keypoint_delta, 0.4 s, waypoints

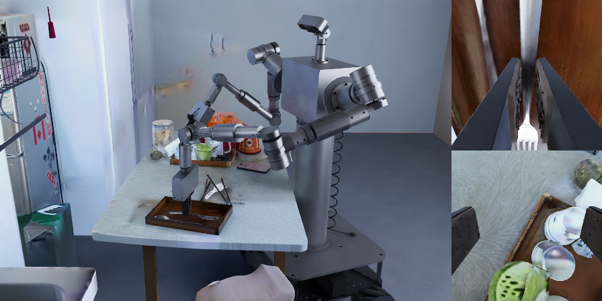R -175 693 2123, -53 83 -20, -35 0 94, 78. L -144 806 1558, 0 100 1, 29 -1 96, 9. Camera 847, 0 34 94, 100 0 0

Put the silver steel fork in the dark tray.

R500500500500499501500500501 L500516500499500493503500506
